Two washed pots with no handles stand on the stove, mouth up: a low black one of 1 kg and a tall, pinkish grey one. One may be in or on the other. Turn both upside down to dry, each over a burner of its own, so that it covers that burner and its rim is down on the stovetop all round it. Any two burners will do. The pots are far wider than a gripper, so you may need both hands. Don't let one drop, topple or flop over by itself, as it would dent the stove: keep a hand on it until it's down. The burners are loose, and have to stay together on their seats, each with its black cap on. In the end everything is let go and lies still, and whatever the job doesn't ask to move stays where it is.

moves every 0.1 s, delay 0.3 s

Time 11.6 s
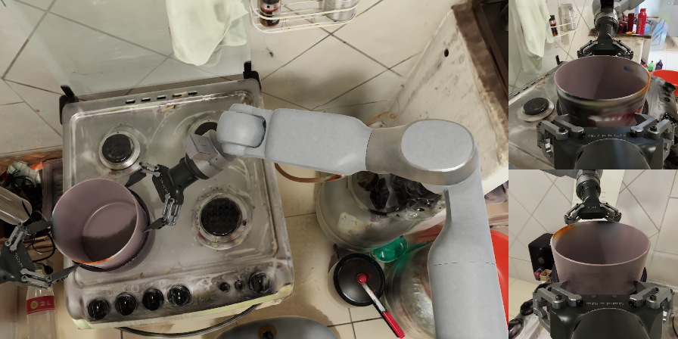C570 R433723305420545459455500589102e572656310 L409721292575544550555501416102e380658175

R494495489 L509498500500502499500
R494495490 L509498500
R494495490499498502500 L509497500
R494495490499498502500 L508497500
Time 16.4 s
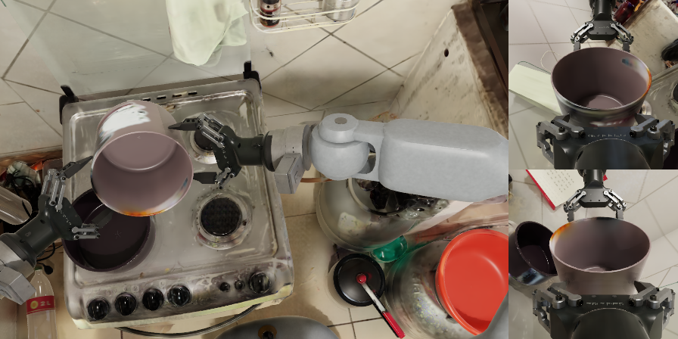C570 R462685324406532512480419555103e618636294 L437684313557532576526580447102e384662166

R506494490508497506500 L531492500510507502500
R501495488504497504500 L526493497506506501500
R501494488505497504500 L527493496507507501500
R505493490509496505500 L530491498511507501500
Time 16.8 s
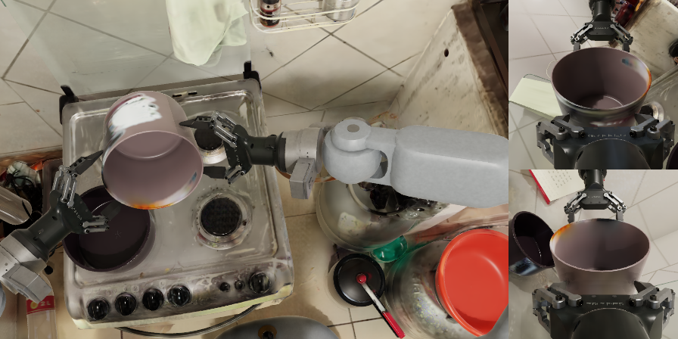C570 R467683326404524516485412544103e622638291 L441683317558525578520588457102e383662168

R507495490509496506500 L532493498512508502500
R503495489506496504500 L528494496508507501500
R503496489507496505500 L528494495509508501500
R505494490512495506500 L529492497514509502500
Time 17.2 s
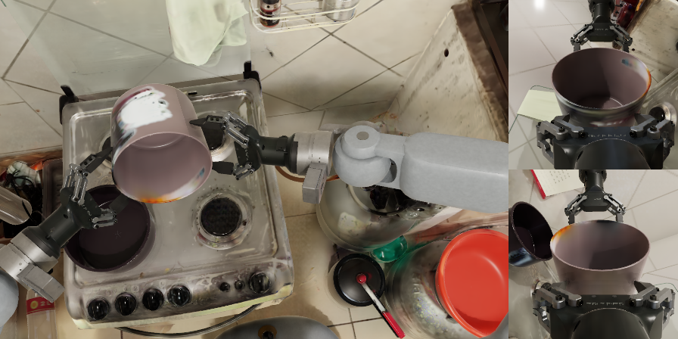C570 R471683328403517518490406534103e626641289 L445682319560517578515593468102e382661170

R505496489510495505500 L528495496512509502500
R505496489511495506500 L527495495513509502500
R507497489515494507500e506516496 L528496496516509503500
R503498489509495505500 L523497495510507502500
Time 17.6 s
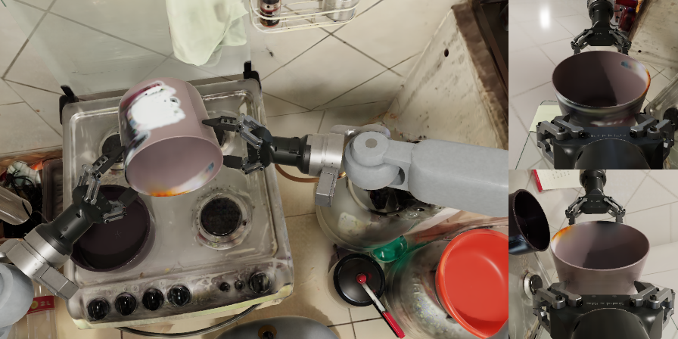C570 R475682329402509518495402520103e629644286 L450682320564508577510598481102e381660174

R502498490509495505500 L521497495511508502500
R505495491516494506500 L522495496517509504500
R507499492517494506500 L522499497517509504500
R506501492516493505500 L520500497517509504500
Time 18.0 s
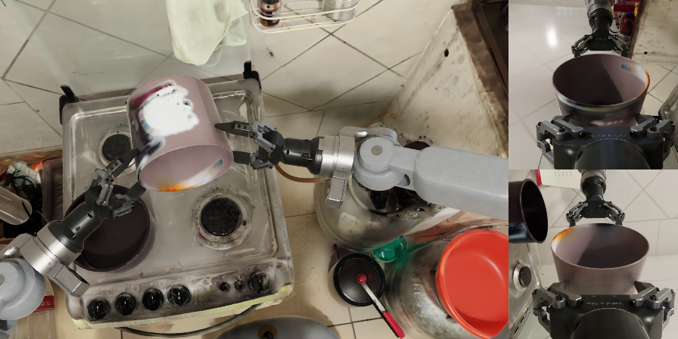C570 R479682330401498515502400501103e631649285 L454682321569498573502600500102e378658181

R505502493516493505500 L518501497517509505500
R503502494517494505500 L516501498517509506500
R502503495517494504500e488498512 L514502499517508506500
R502503496517493503500e485495514 L513503500517508506500
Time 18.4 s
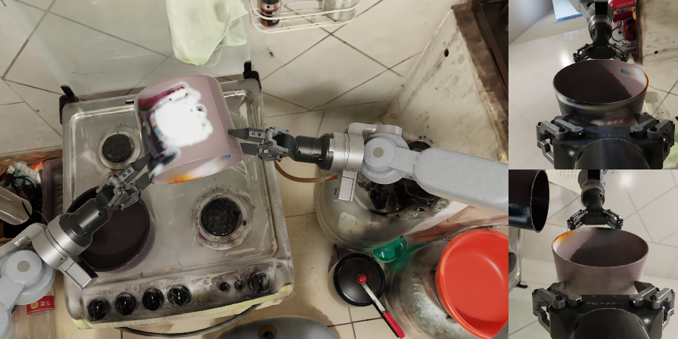C570 R484683330401488506510403476103e631652286 L459683321576487563495596526102e376655193

R500504497518493502500 L513503501517509507500
R500504498518494502500 L513504501517509508500
R500506498518494502500 L511505501516509508500
R500506499518494501500e483495514 L510505502516508508500
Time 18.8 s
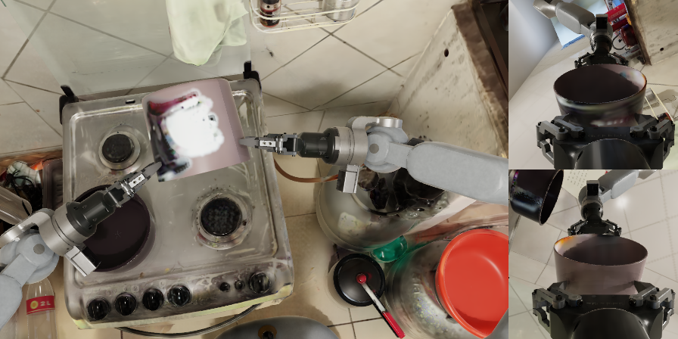C570 R487685331402483495517414453103e627653289 L462685322584482551488586550102e375653207

R499506500518494500500e482492514 L509505504516508509500
R499506501518493499500 L508505505516508509500
R498507503518494498500 L507505506516508510500
R497507504518495498500 L507506507515508510500
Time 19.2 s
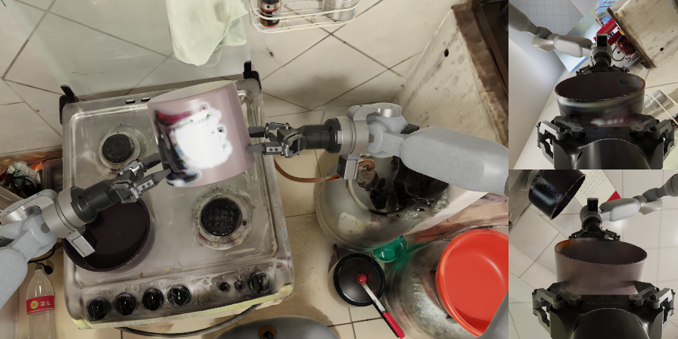C570 R489689332403484484523429433103e622653293 L464690323591485538483571569102e376652219

R496502501510497499500 L505501505510505505500
R495502502509497499500 L505501505509505505500
R494506502513496498500e486492509 L506505505511506508500
R494504503511497498500e487491508 L507502506509505507500
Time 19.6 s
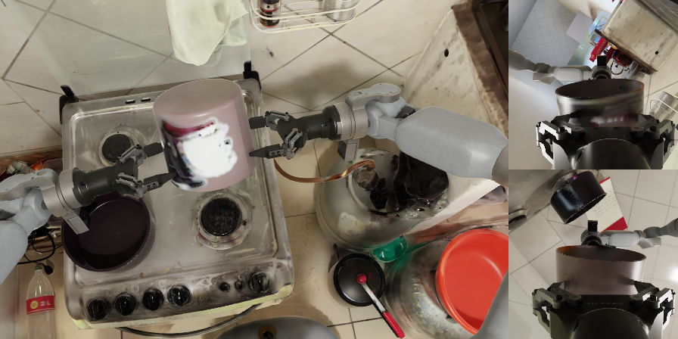C570 R490693335403492476525445420103e617651297 L465693326596492528481555581102e378651229

R494504502510497497500 L506501506508505507500
R493506503511496496500 L506502508510506508500
R493506505512497496500 L506502509510505508500
R492505505511497497500 L506502509509505507500
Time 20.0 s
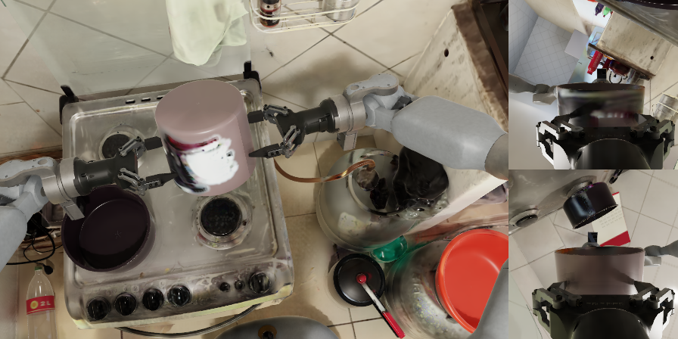C570 R489697336404500471526457413103e613649299 L464698328598502521480543588102e380650234

R491505505509498497500 L506502510508505507500
R491505505509498496500 L506503510508505507500
R491503504508498497500 L506500508507504505500
R490502504507498497500 L506501507505503505500
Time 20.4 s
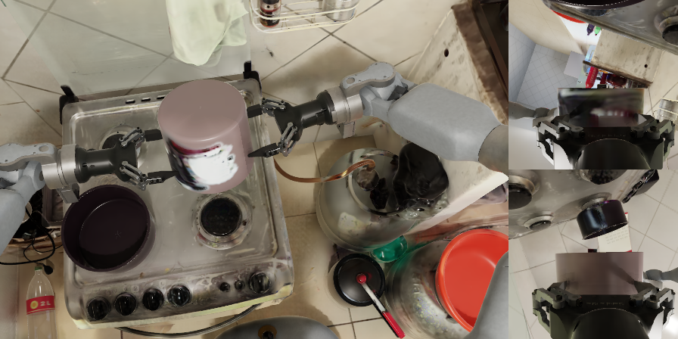C570 R488702340405511470526470408103e609647300 L463703332598514517480531593102e382648239

R489504504507498496500 L506502508505503506500
R489503506507498496500 L506503510506504506500
R489503507507498497500 L506503510506504506500
R489501503505498498500 L507501507504503504500
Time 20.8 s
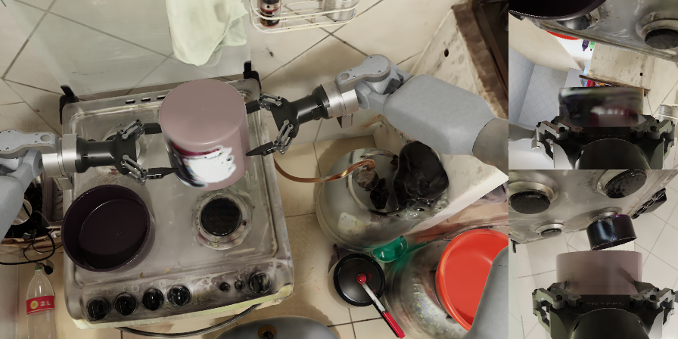C570 R487706343407521470526478406103e606645302 L462707336596523515480522595102e384647244

R489501503505499498500 L507500507503503504500
R488502505505499497500 L507502509504503505500
R488502506505499497500 L506503510504503505500
R487502506505499497500 L506503510504503505500
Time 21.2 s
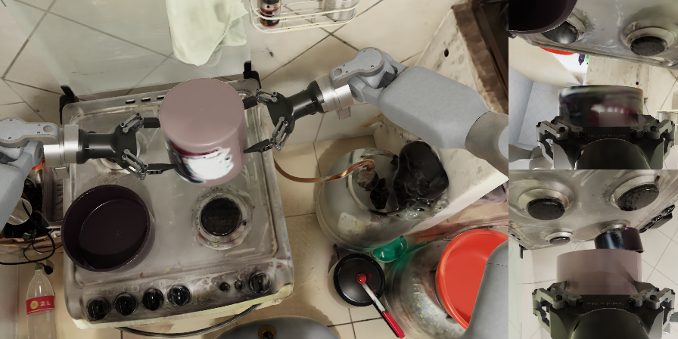C570 R486710346409530471525484405103e602643303 L461711339594532513481516597102e386646247

R487503506505499497500 L507503510504503505500
R488499504504498498500 L508499508503503503500
R488499503503499498500 L508500508503503503500
R487501504504499498500 L508502508503503504500
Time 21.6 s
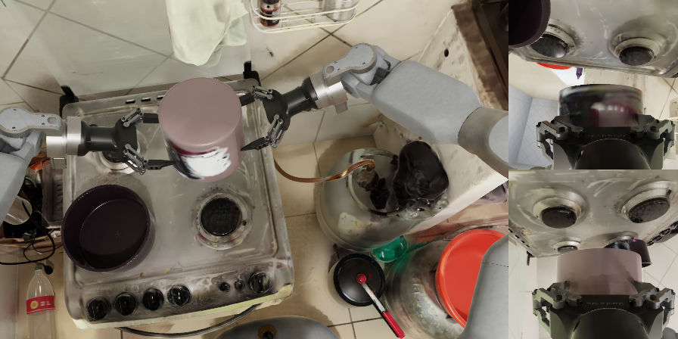C570 R485714350411538473524489404103e599642304 L459715343590541513481511598102e389645251

R486503505504499497500 L508503509503502504500
R486503505504499497500 L508502510503502503500
R486503506504499498500 L508503510503503503500
R486503506503499498500 L508504510503503504500
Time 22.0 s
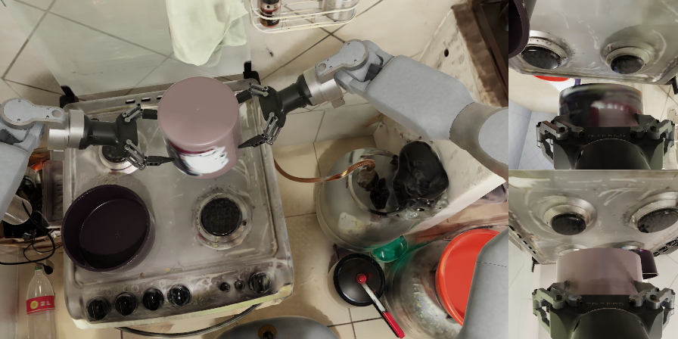C570 R483718353414545475524492403103e595641305 L457719346587547512482508598102e391644255

R486501503502499498500 L509503507502502503500
R486502502502499499500 L510502507502502502500
R486504503502499499500 L510503508502502502500
R485506503502499499500 L510505509502502502500
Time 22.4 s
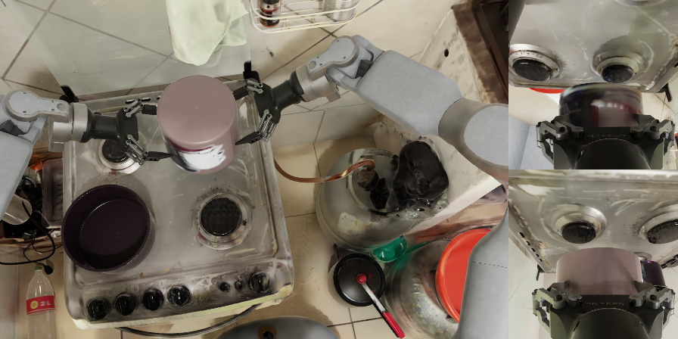C570 R482722356417551478523495403103e590641306 L455723350583554512483504598102e394644258

R485506503502499498500 L510507508502502502500
R485506503502499498500 L510506508502502502500
R484505503502499499500 L511506508502502502500
R484506503502500499500 L511506508502503502500
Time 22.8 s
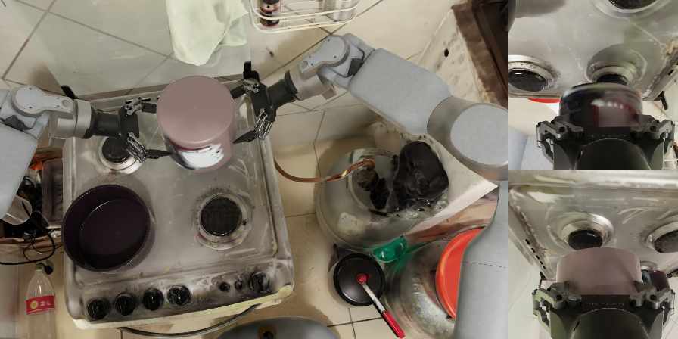C570 R481727360420556480523497403103e586641307 L454727353580559513483502598102e396644261

R485504502502500499500 L512504508501503501500
R485504500 L513504506501502500500
R485506499e495513502 L513506504
R486507498501499501500e496514502 L513507503501502499500
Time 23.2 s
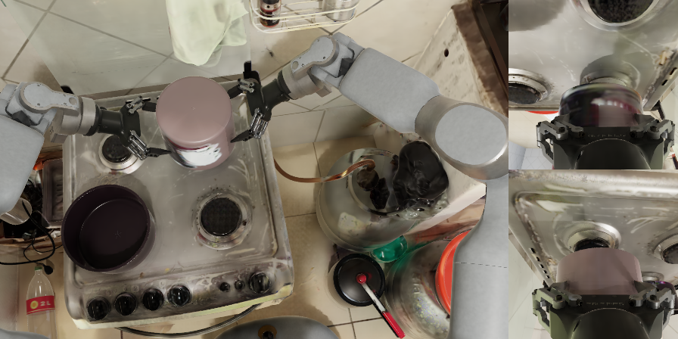C570 R479732362423561482522499402103e582643308 L452732356576564512484501599102e399645264

R485504498 L513505504
R485501499 L513503505502502499500
R484501498 L513504504e508499507
R485500498500499502500 L514503503501502499500e509499508
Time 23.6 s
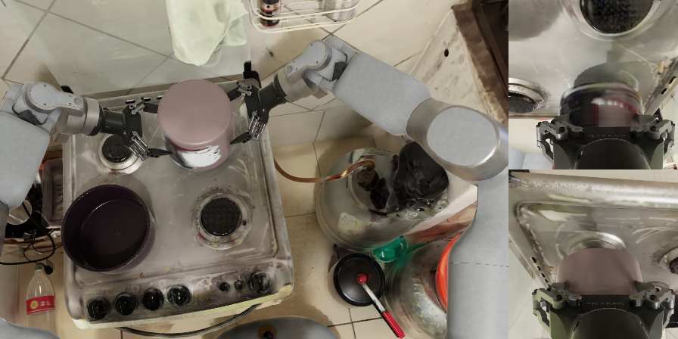C570 R479737364425564483522500402103e581646309 L452737357575565512484500599102e401647266

R485497497 L514500503
R485497496 L514500502
R485499495 L515501501
R485500495500499503500 L515500501501501498500
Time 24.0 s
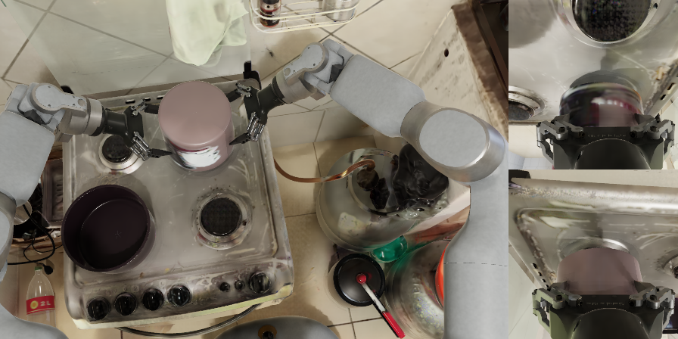C570 R478740365425564483522500402103e579649309 L451740358574567512484500599102e403648268

R486498496500499503500 L516499501501501497500
R486498495500499503500 L516499501501502497500
R486498495500499503500 L516498501501502497500
R486497496500499503500 L516497501501502497500
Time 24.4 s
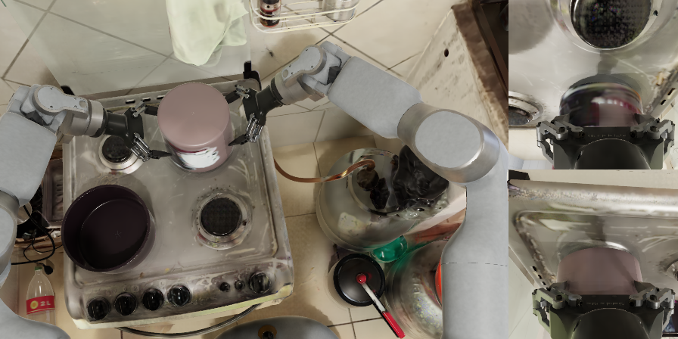C570 R478743365425564484522500402103e578650309 L451743358573567512483500599102e403649269

R486499495500499503500 L517498501501502497500
R487499495 L517496501501502497500
R489499495 L516495501501502497500
R490501495 L515496501501502497500
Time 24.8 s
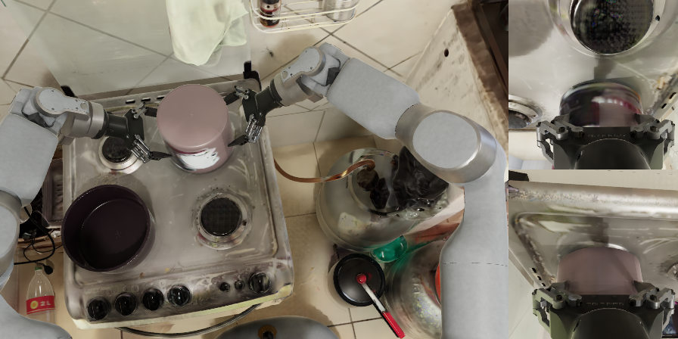C570 R477743365425564484522501402103e578651309 L450745358573567512483500599102e403650269

R491502495 L514497500501502497500
R493503495 L513498500501502497500
R494504495e502509500 L512499499501502497500e506499505
R495505495e502509500 L511500499501502498500e506499505
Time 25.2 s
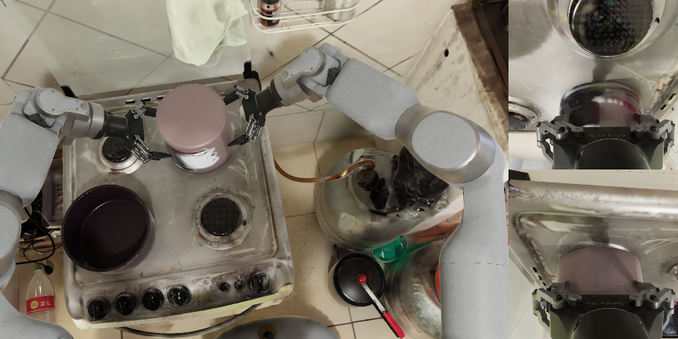C570 R477743365424563484522501402103e578652309 L450745359573567513483500599102e404650270

R494504494 L510501498
R494504494 L510500498
R493504494 L510500498
R493504494 L511500498
